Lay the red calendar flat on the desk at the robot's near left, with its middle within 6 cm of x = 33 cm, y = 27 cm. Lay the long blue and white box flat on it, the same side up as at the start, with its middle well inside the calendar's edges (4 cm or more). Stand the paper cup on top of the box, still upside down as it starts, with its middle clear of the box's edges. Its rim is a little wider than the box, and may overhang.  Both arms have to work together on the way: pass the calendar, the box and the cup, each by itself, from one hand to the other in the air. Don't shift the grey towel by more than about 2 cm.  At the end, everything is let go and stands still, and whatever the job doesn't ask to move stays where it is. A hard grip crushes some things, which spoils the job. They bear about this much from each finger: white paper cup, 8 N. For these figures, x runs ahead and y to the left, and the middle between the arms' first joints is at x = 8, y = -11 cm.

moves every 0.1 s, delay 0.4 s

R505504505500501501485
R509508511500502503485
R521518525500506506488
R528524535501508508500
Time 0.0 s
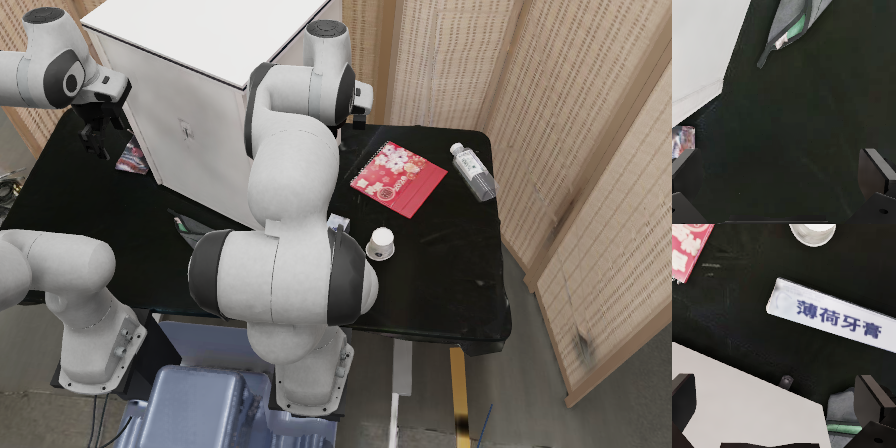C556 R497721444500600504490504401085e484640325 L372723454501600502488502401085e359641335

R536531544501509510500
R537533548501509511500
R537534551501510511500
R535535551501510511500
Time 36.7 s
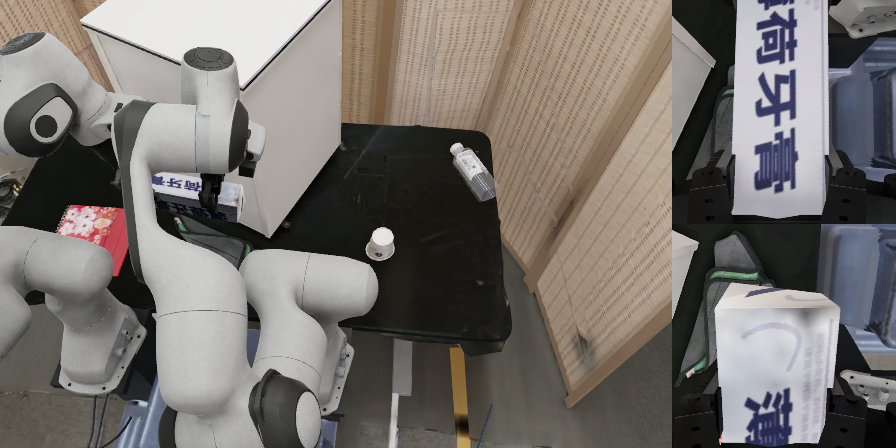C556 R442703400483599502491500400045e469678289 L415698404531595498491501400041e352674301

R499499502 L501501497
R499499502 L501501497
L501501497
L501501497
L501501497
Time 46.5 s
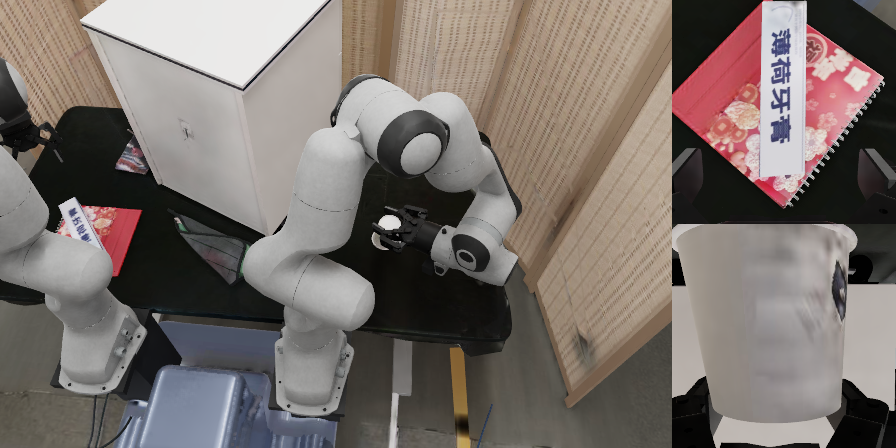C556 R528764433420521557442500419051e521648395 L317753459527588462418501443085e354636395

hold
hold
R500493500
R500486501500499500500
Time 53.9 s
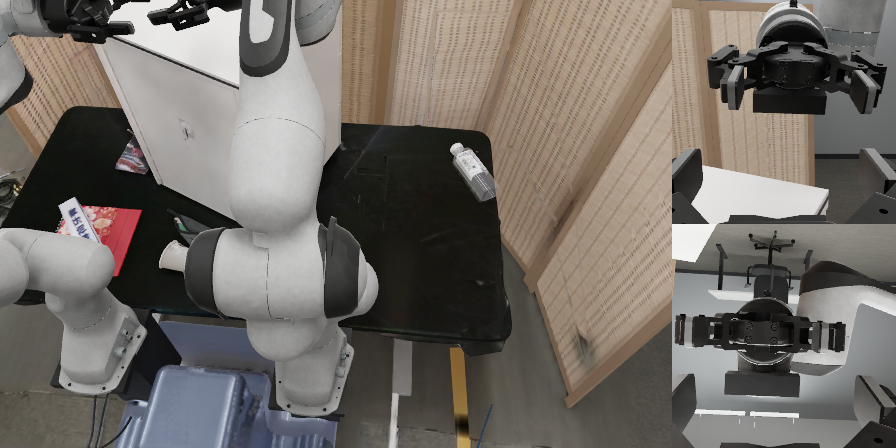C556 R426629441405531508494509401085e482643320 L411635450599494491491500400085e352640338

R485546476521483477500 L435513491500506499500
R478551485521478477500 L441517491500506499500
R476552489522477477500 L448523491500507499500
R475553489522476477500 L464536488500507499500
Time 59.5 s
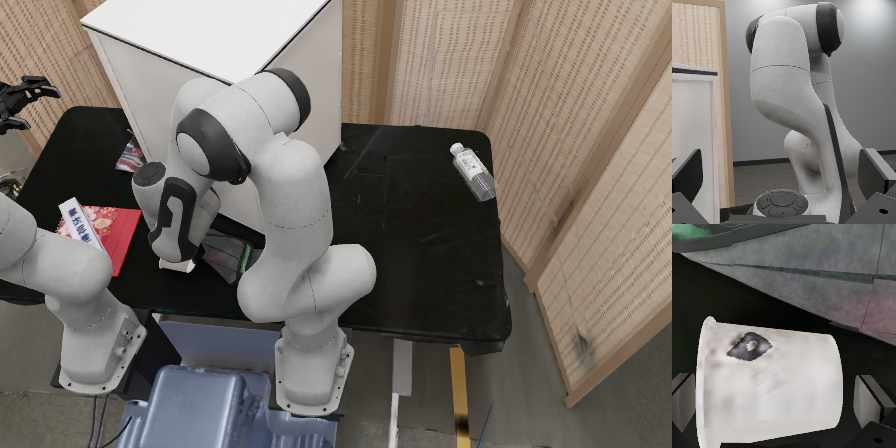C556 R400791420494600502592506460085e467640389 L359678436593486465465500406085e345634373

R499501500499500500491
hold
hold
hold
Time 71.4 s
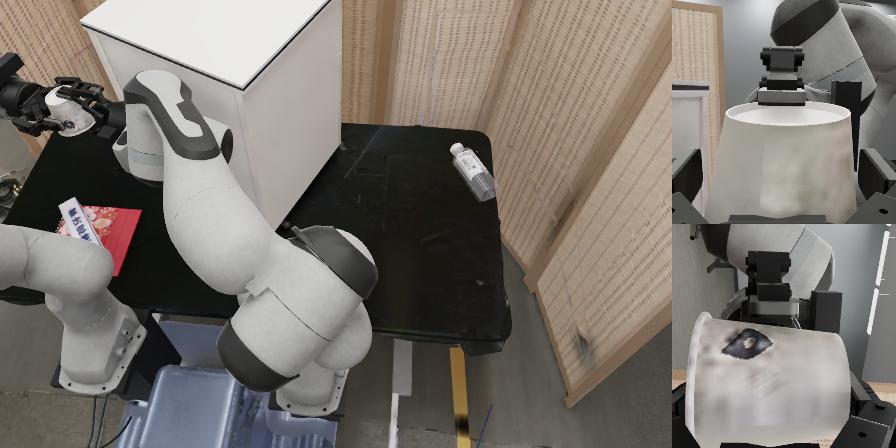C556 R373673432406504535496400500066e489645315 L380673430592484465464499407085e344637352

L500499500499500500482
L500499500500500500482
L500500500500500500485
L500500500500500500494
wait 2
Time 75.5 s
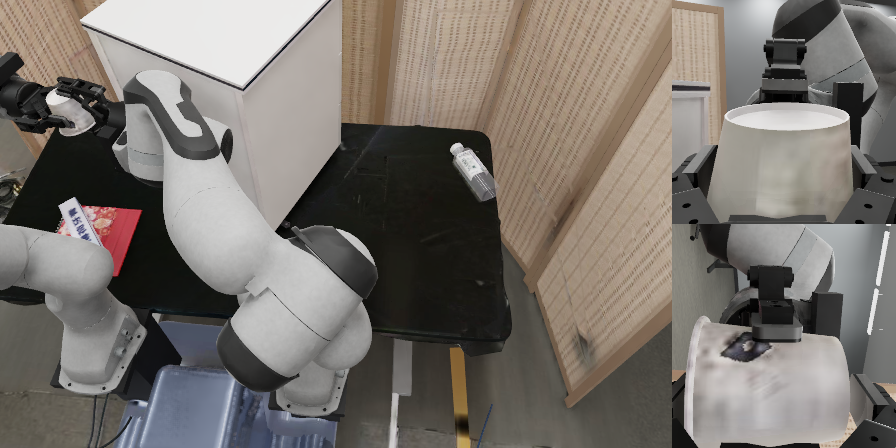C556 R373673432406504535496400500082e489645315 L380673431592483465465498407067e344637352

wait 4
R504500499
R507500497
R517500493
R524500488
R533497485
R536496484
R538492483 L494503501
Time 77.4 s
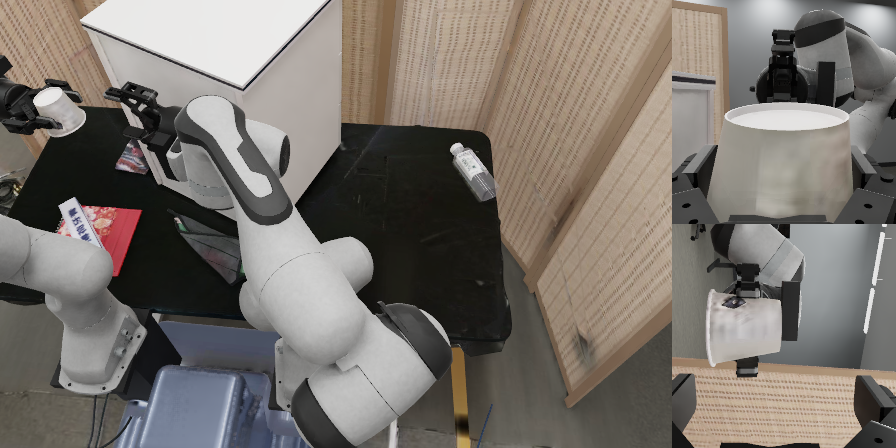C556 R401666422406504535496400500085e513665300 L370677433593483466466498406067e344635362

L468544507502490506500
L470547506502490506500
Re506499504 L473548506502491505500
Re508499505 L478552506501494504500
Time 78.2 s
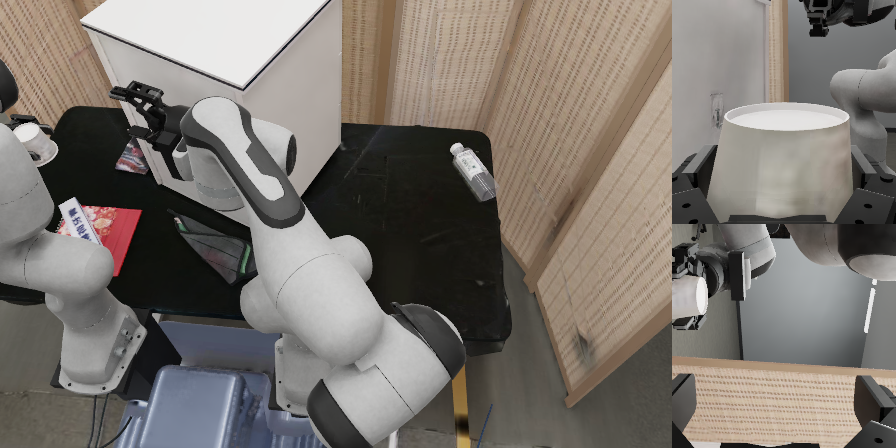C556 R403666421406504535496400500085e517666300 L343709440599496489489499401067e349639401

L491553502
L494550501
Re508498506 L496548501
Re509498507 L498544501
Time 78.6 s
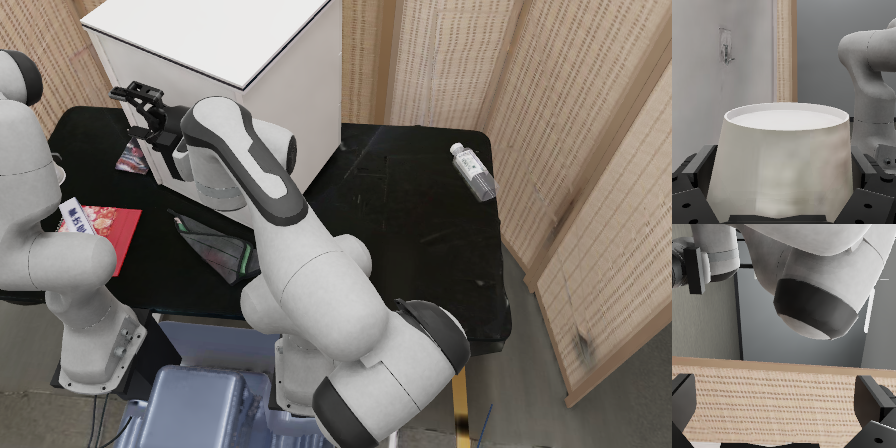C556 R403666421406504535496400500085e518666301 L338733441600498490490499400067e345652422

L498541501
L499535501
L499531501
L499524501
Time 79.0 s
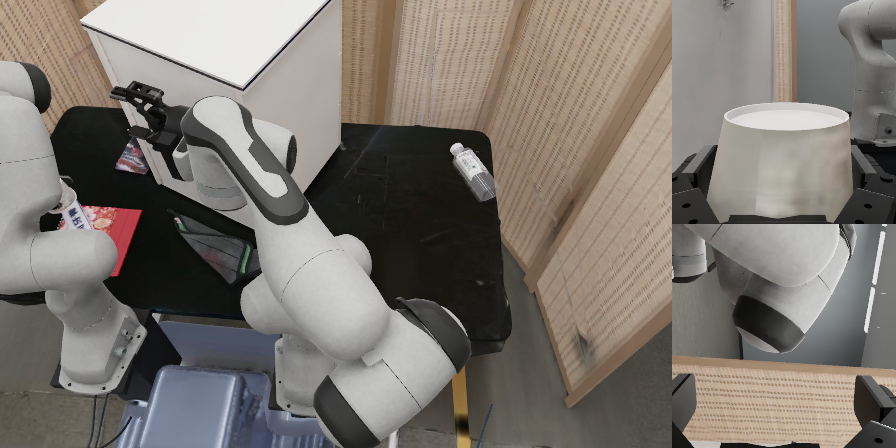C556 R403666421406504535496400500085e519666302 L336753441599498490490499400067e339665432

L499520500
Re508499506 L499515500
Re509499506 L500514500
L500510500
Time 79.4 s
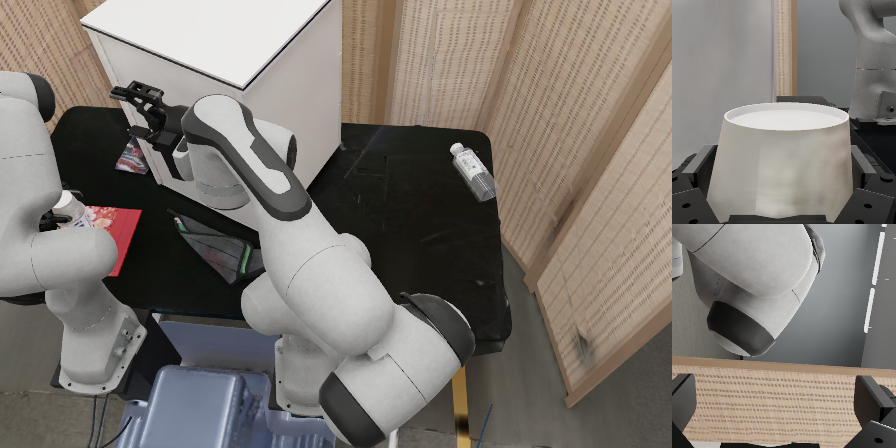C556 R403666421406504535496400500085e520665303 L336767441599498490490499400067e335674437

L500508500
L499504500
L499503500
L500503500
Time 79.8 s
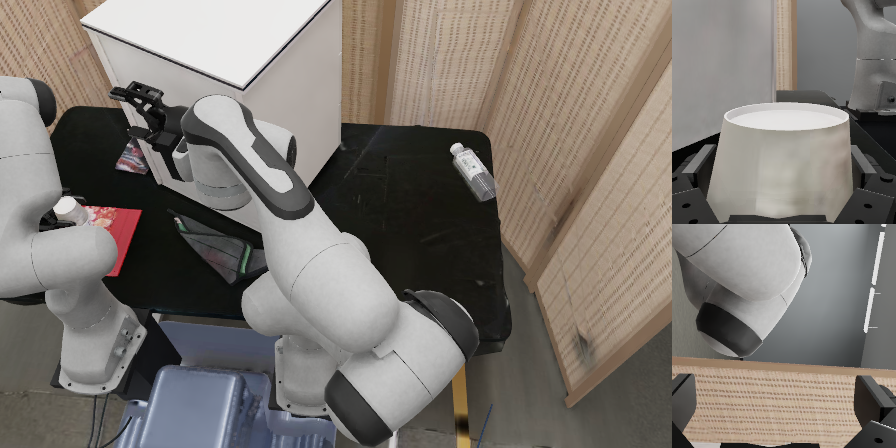C556 R403666421406504535496400500085e522665304 L336773441599498490490499400067e333678439

Re505499504 L500503500
Re505499504
hold
hold
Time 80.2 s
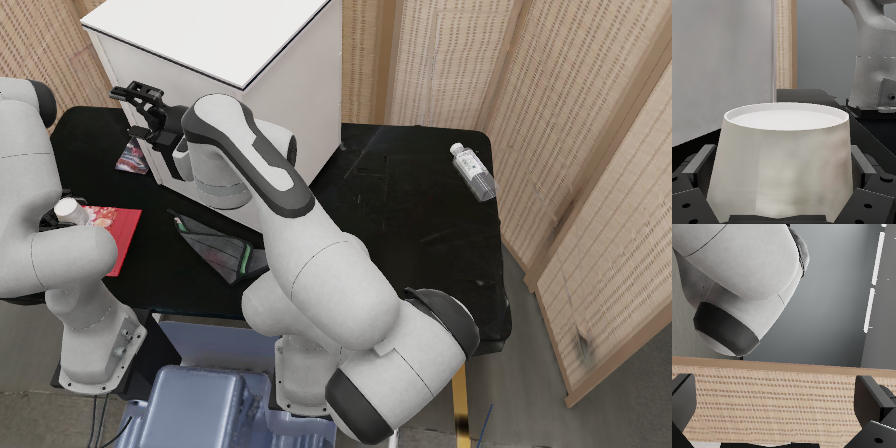C556 R403666421406504535496400500085e522665305 L336774441599498490490499400067e333679439

hold
hold
L500500500500499500518
L500500500500499500518
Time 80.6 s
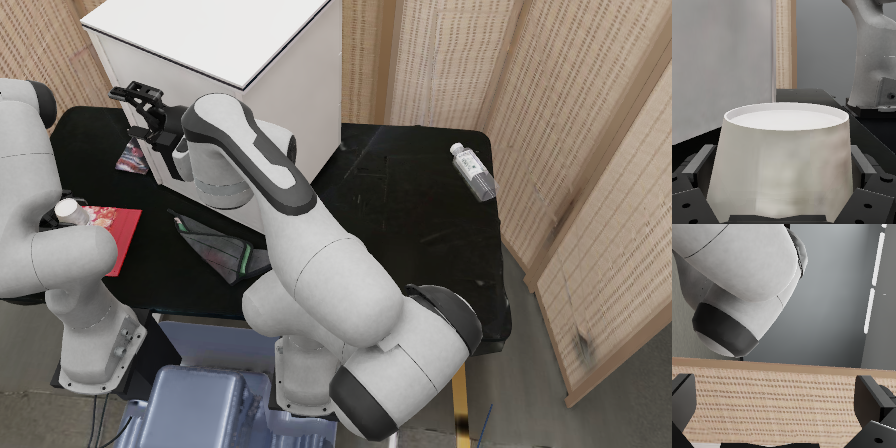C556 R403666421406504535496400500085e523664305 L336774441599497490490499401067e333680439

L500500500500500500515
L500499500500500500507
hold
hold
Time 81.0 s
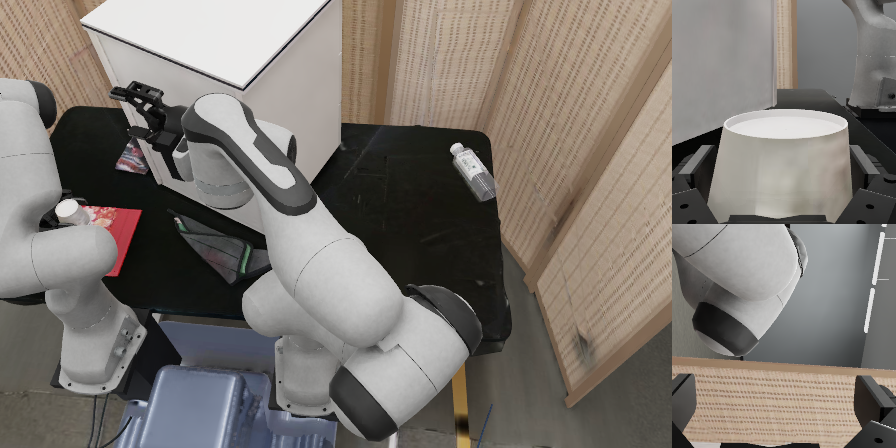C556 R403666421406504535496400500085e523664305 L336774441600497490490499400074e332680439

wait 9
L496500500
L491499501
L480498502
L473498503
L469498503
L470497504
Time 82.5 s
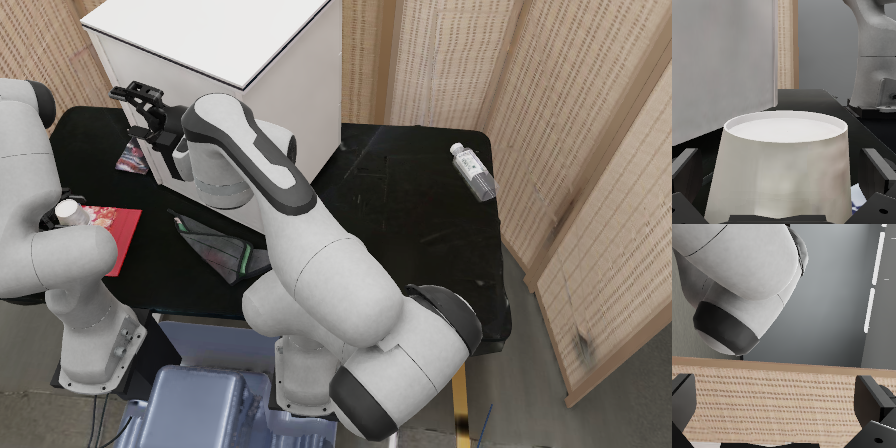C556 R403666421406504535496400500085e523664305 L335774441600498491491500400085e331680439

L470491504500501505500
L469486504501501510500
L469475504502501517500
L469470504502500521500
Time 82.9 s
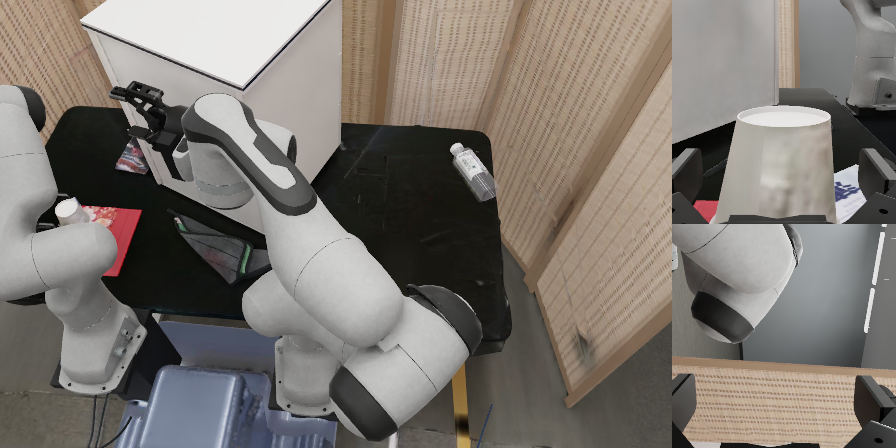C556 R403666421406504535496400500085e523664305 L324773442600498491491499400085e326681437

L474472503502500521500
L478476502502500518500
L488489501501501510500
L495496501501501505500
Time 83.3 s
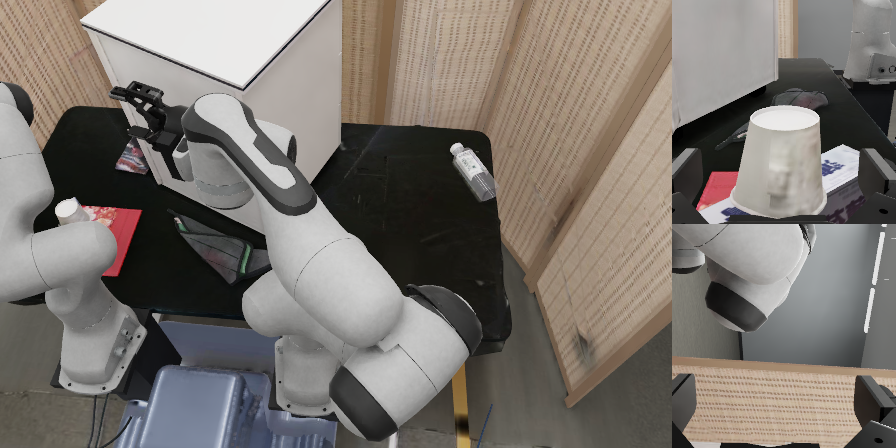C556 R403666421406504535496400500085e523664305 L310765444598516491491500400085e325675433

hold
L499502500
hold
hold
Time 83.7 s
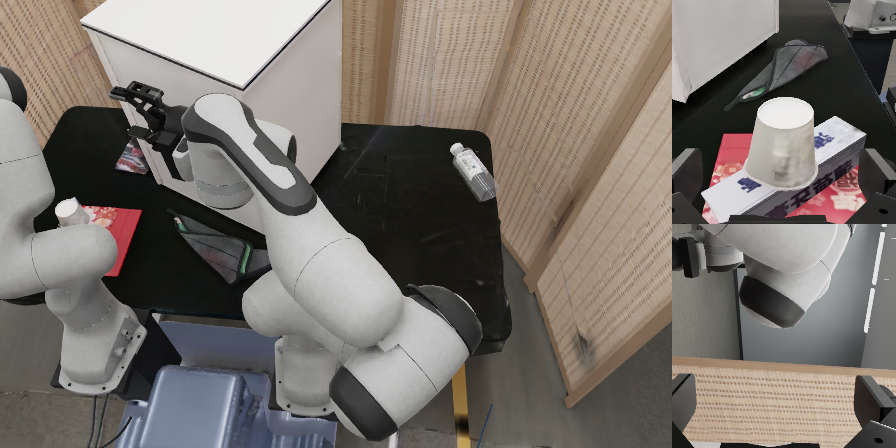C556 R403666421406504535496400500085e523664305 L302756445593537491490500400085e331663427

hold
hold
hold
hold
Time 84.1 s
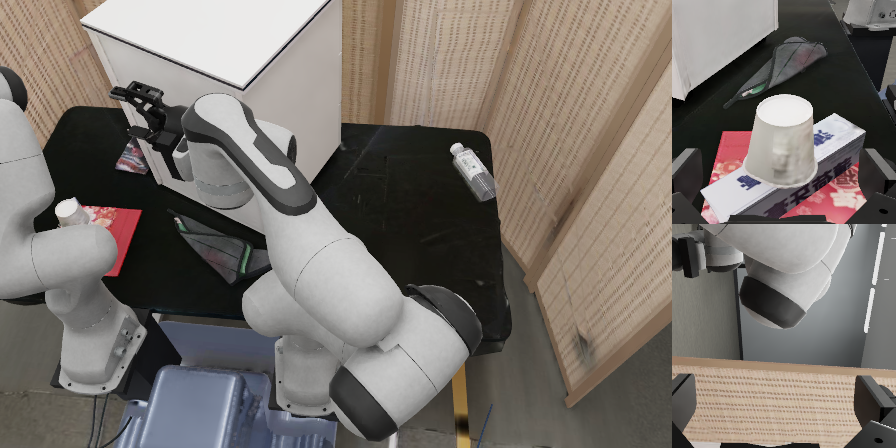C556 R403666421406504535496400500085e523664305 L302756445592537491490500400085e331663427

hold
hold
hold
hold
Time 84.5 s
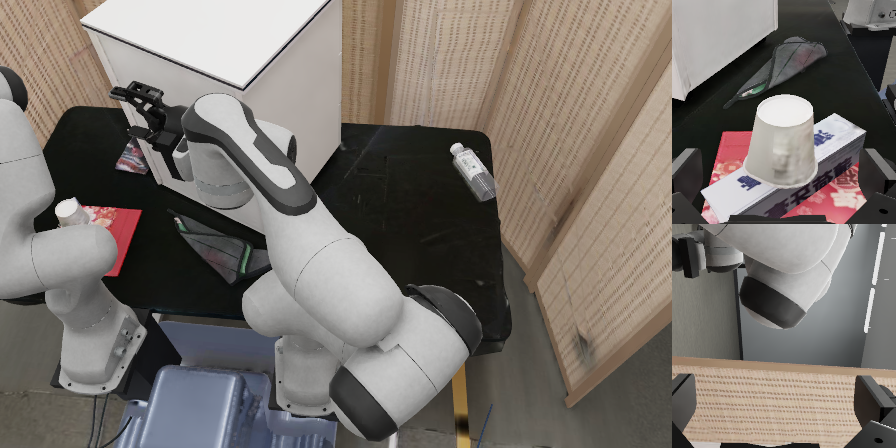C556 R403666421406504535496400500085e523664305 L302756445592537491490500400085e331663427

hold
hold
hold
hold
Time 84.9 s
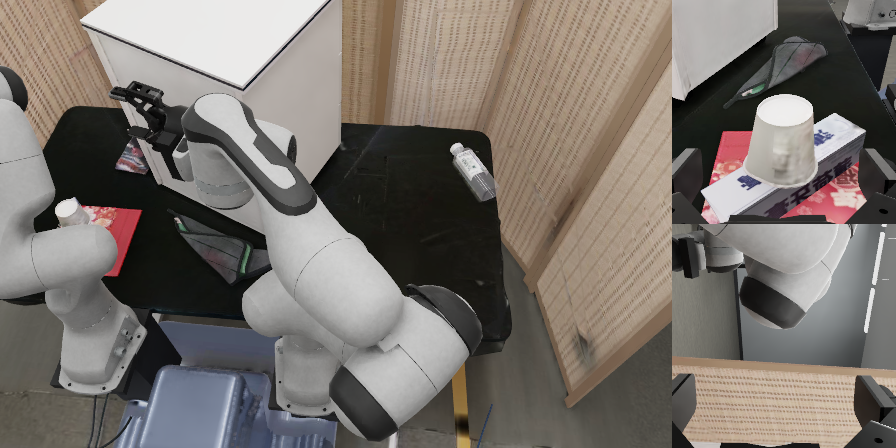C556 R403666421406504535496400500085e523664305 L302756445592537491490500400085e331663427

done
